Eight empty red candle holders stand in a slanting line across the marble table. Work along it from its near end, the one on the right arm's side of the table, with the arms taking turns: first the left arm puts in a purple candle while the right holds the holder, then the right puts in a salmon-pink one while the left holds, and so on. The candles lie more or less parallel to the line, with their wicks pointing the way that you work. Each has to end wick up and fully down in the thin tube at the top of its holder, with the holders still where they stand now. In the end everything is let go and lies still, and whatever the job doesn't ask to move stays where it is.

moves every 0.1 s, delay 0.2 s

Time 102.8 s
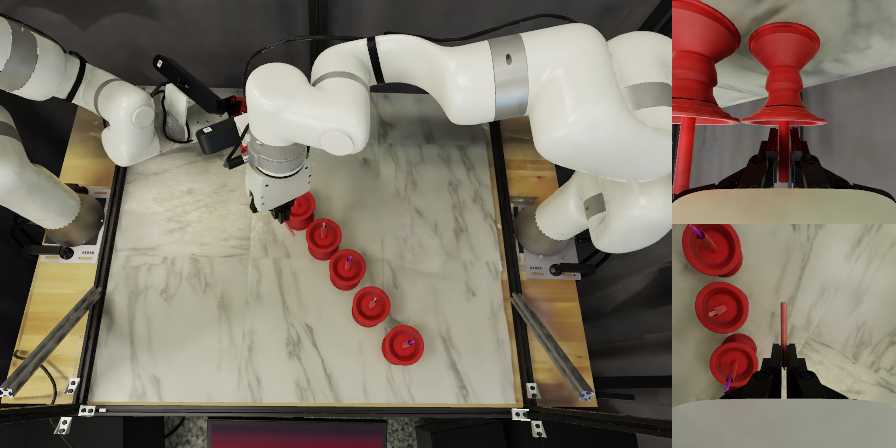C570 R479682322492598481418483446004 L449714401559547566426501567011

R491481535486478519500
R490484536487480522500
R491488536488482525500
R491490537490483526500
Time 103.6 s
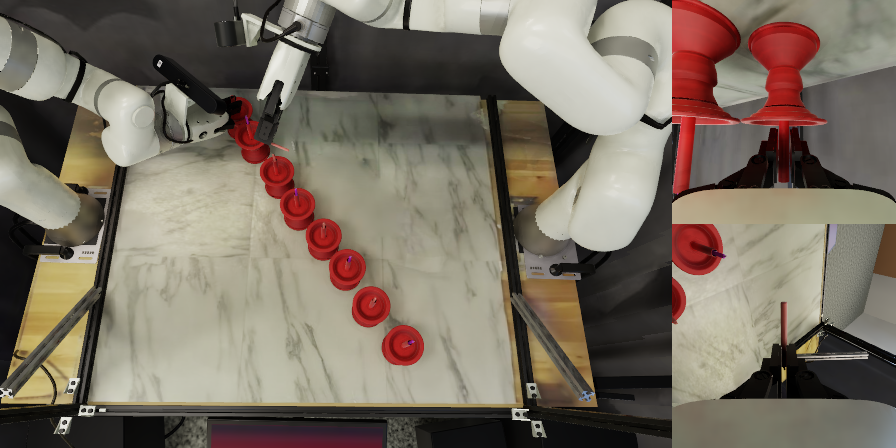C570 R471668352460565436497429429004 L449714401559547566426501567011

R490504534500494533500
R490505534502497534500
R491509533504500533500
R490510532506502533500
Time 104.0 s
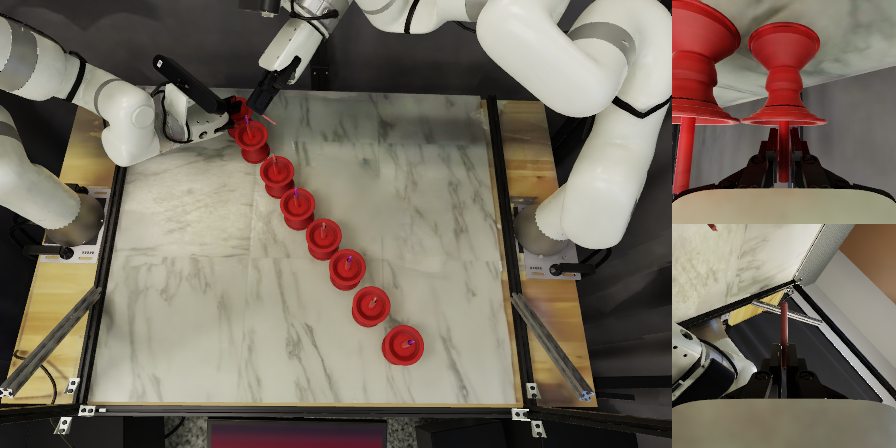C570 R467667365443542430537437432004 L449714401559547566426501567011

R489513532508505532500
R489515533510507531500
R485523538510508525500
R481530543509509520500
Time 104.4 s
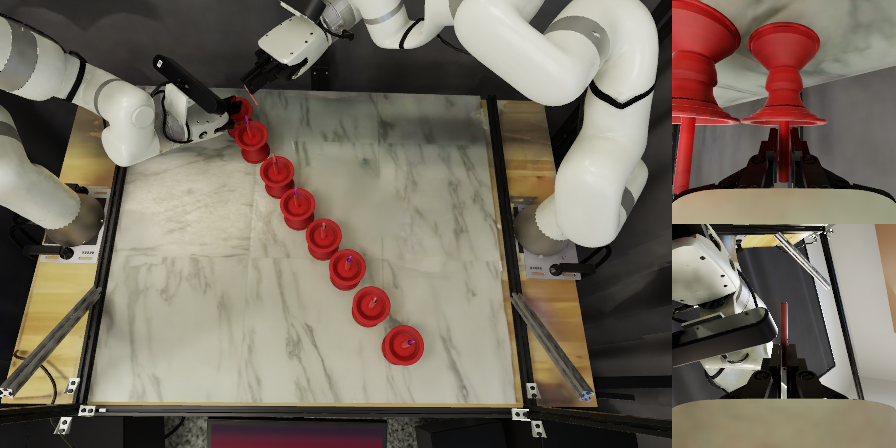C570 R461670381424512436561477424004 L449714401559547566426501567011

R480532538505505510500
R480533531
R480526520
R482525512
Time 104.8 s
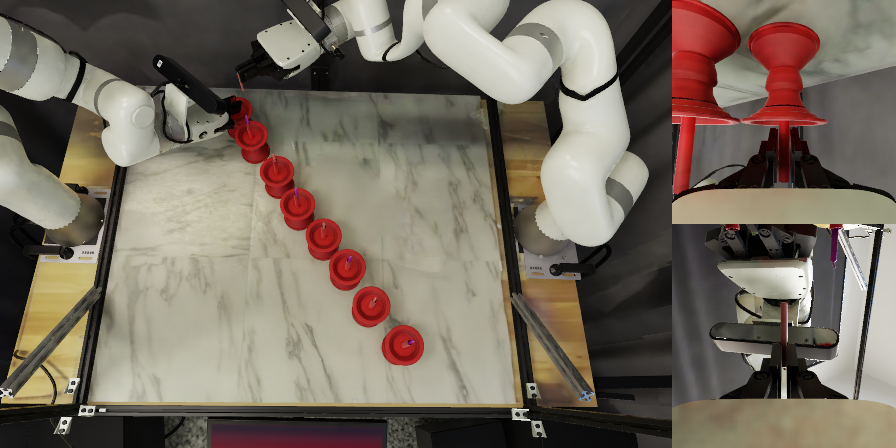C570 R455681395417500444556499417004 L449714401559547566426501567011

R485518503
R488513499
R493504498
R498501500
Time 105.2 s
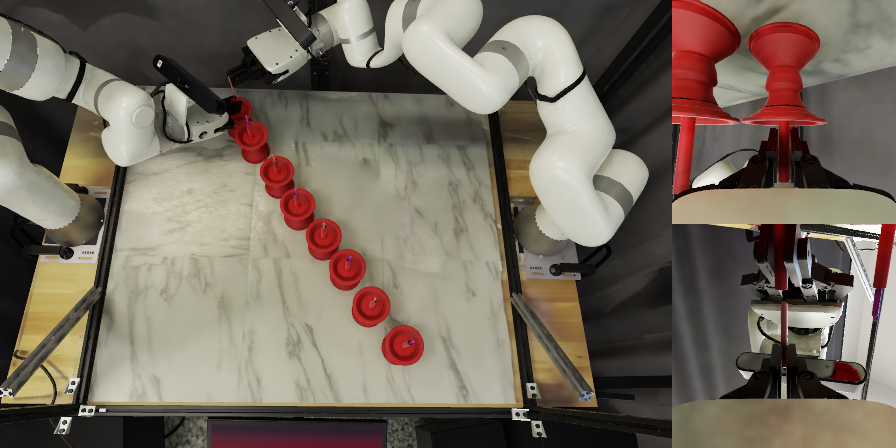C570 R448692401417500444556499417004 L449714401559547566426501567011

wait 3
R500500500
R499501500
R499501500
R500502500
R500502499
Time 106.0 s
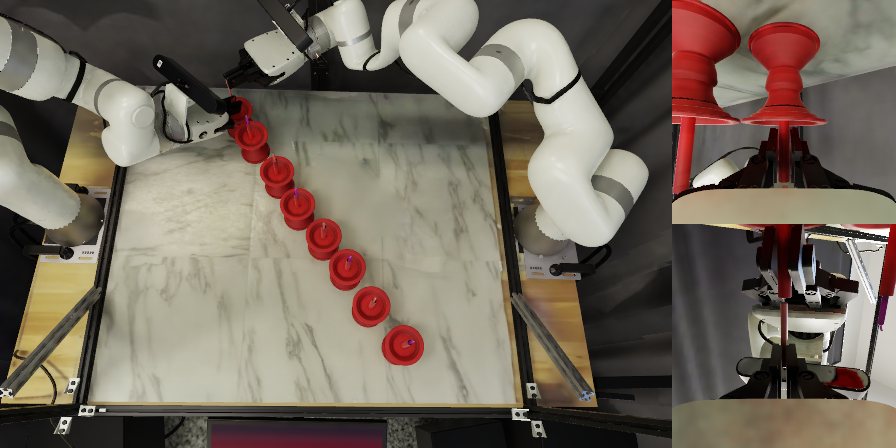C570 R447693400417500444556499417004 L449714401559547566426501567011

R500502499
R500503499
R500503499
R500503500
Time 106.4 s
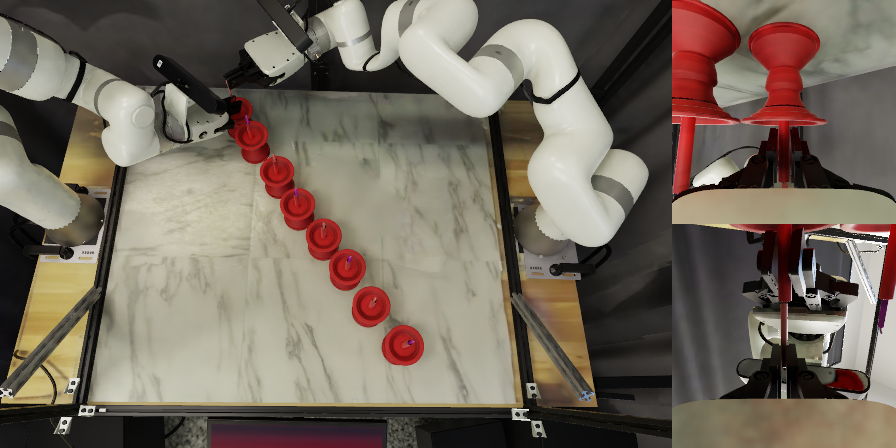C570 R447693400417500444556500417004 L449714401559547566426501567011

hold
hold
hold
hold
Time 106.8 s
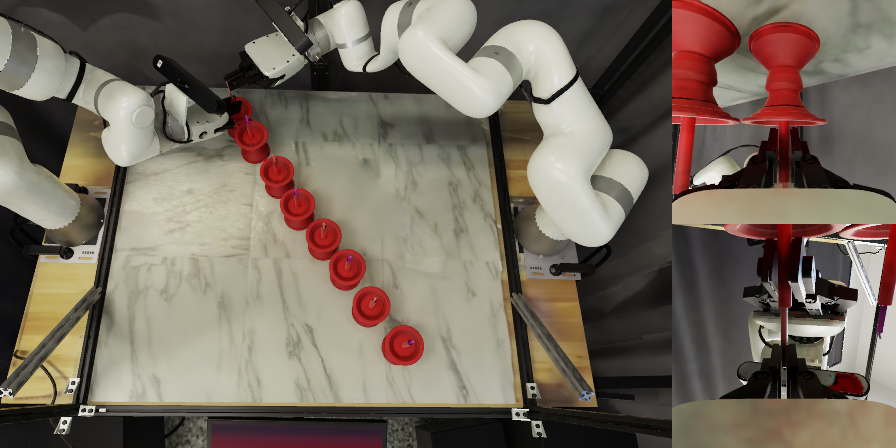C570 R447694400417500444556499417004 L449714401559547566426501567011

hold
R500503499
R500506499
R500510500
R500512500
R500512500
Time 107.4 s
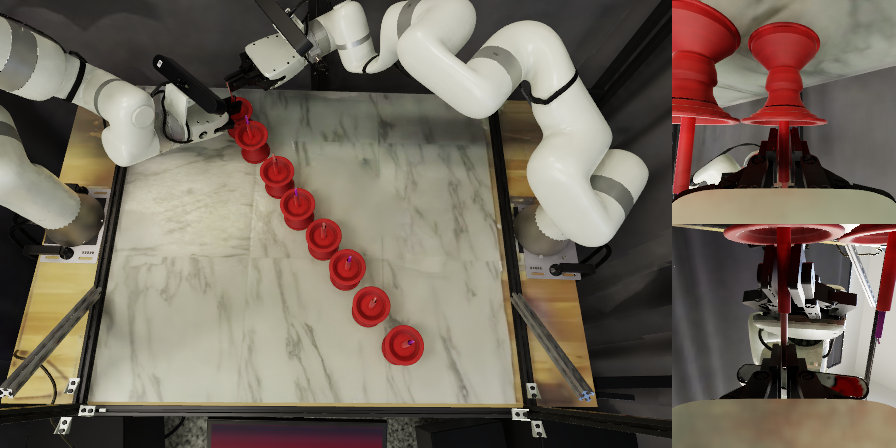C570 R447695400417500444556500417004 L449714401559547566426501567011

R500511500
R499507500
R499505500
R500502500500500501515
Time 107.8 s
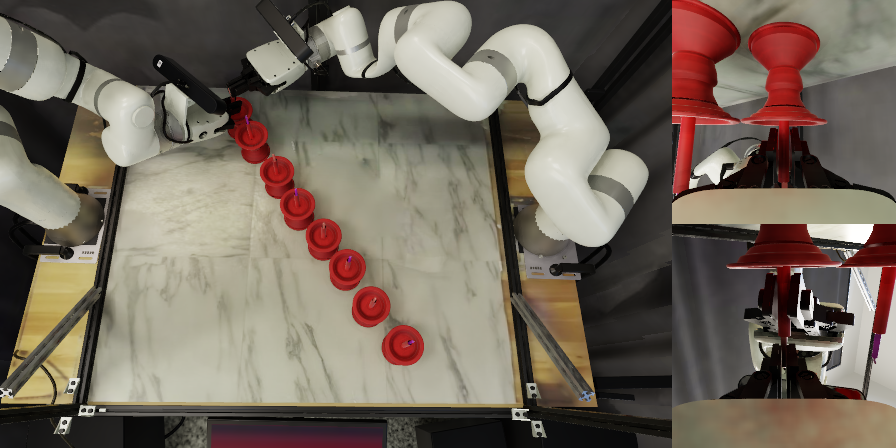C570 R447700400417500444556499417004 L449714401559547566426501567011

R500501500500501501515
R500501500500501500512
hold
hold
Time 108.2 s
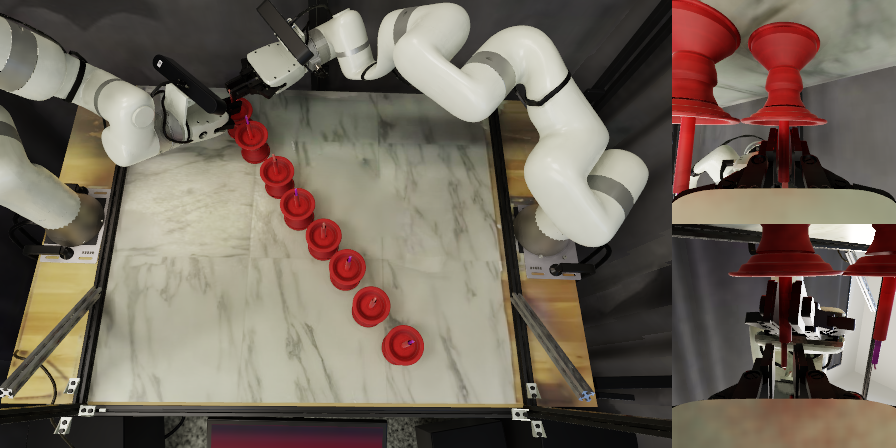C570 R447701400417499444556500417016 L449714401559547566426501567011

hold
hold
R507499504 L499500500500500500509
R513499509 L499500500500500500509
R522494517500500500531 L495494495500500500507
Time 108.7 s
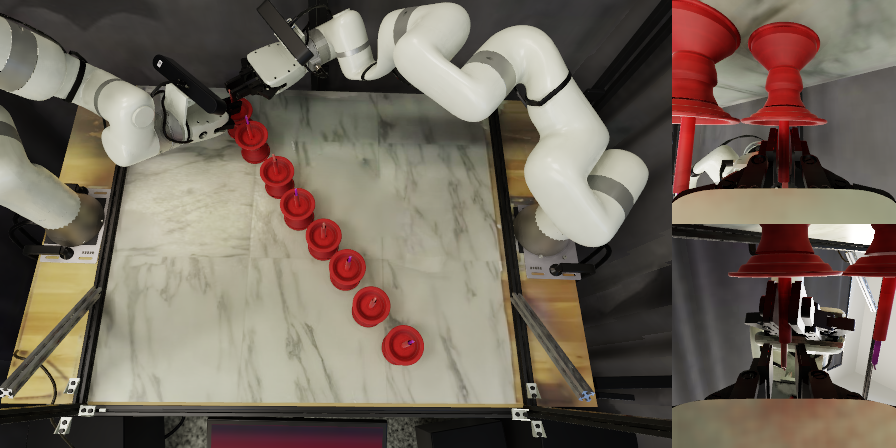C570 R447701400417499444556500417019 L449714401559547566426501567011

R528491519500500500531 L491488490
R528482521500500500523 L487477484501500499531
R525477517499500500507 L484469481501500499531
R517477512 L486460483501500499523
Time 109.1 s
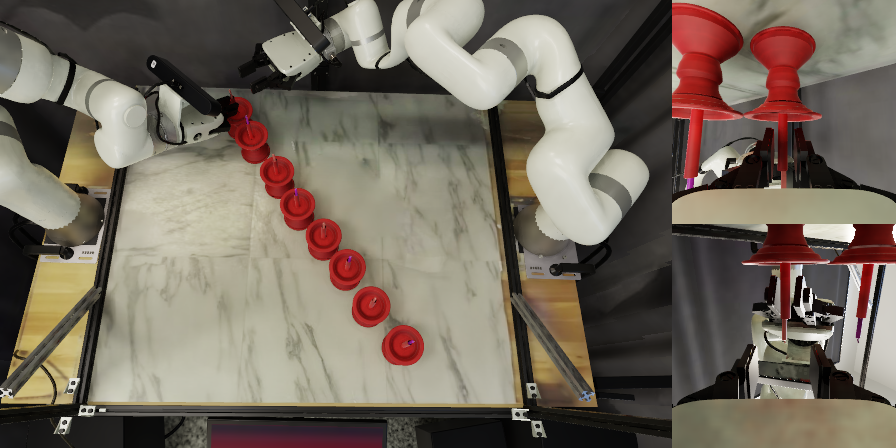C570 R455699406417499444556500417043 L447712399559547565426500567018

R511482507 L489457487500500498506
R505491503 L494462493501499497500
R502497502 L496471497
L497486498
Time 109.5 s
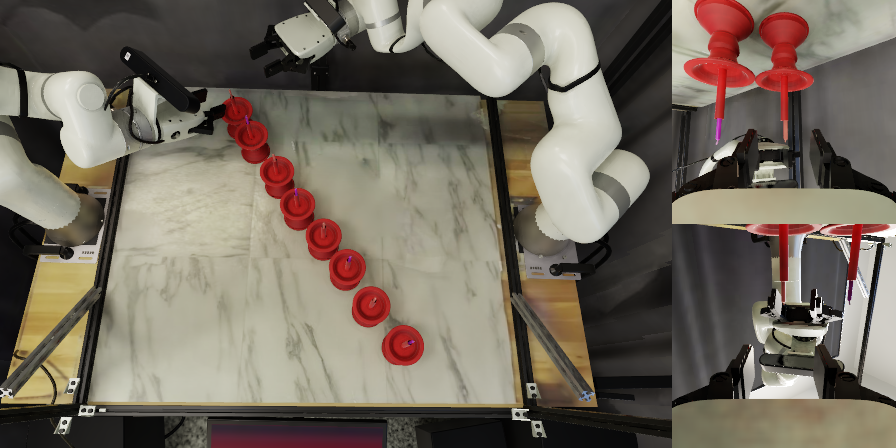C570 R463690411417499444556500417050 L440697391559548565426499567049

L499494500
hold
hold
hold
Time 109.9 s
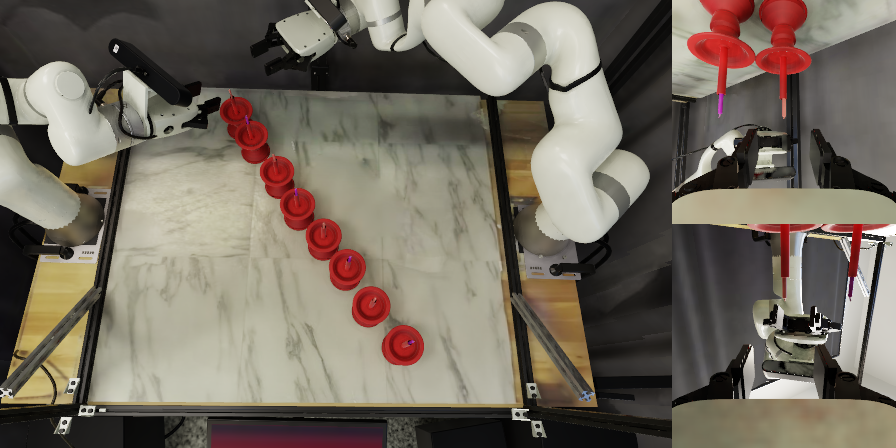C570 R463690412417499444556500417050 L439692390559546566425500566049

hold
hold
hold
hold
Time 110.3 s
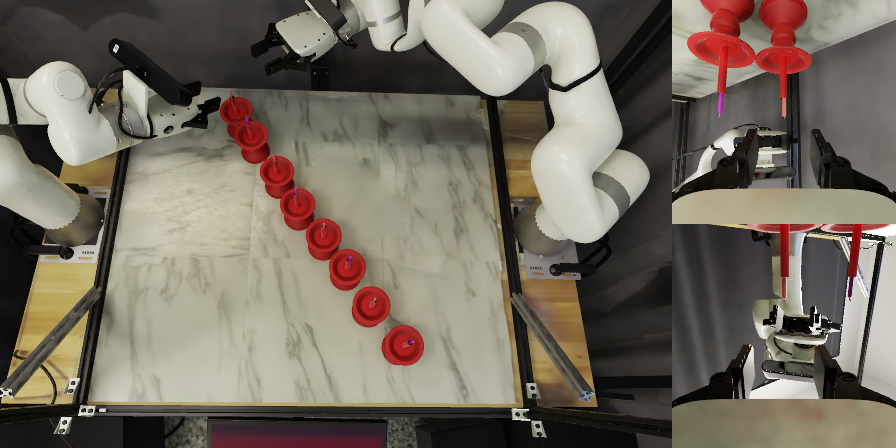C570 R463690412417499444556500417050 L440692390559546566425500566049

hold
hold
hold
hold
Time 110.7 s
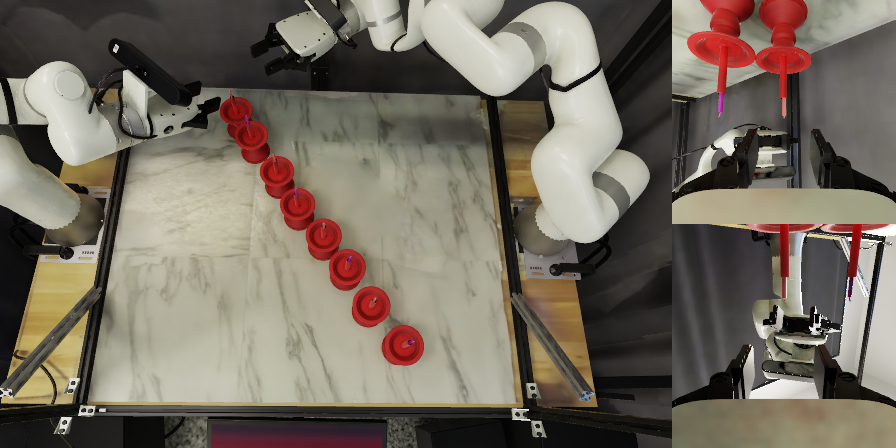C570 R463690412417499444556500417050 L440692390559546566425500566049

hold
hold
hold
hold
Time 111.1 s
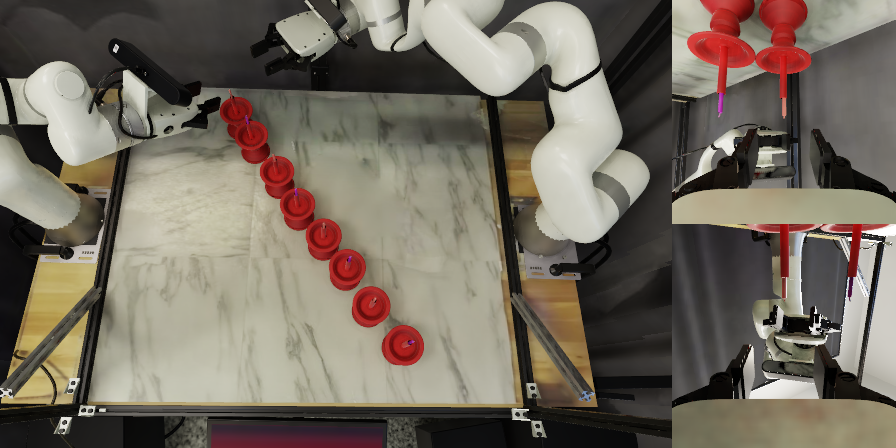C570 R463690412417499444556500417050 L440692390559546566425500566049

done
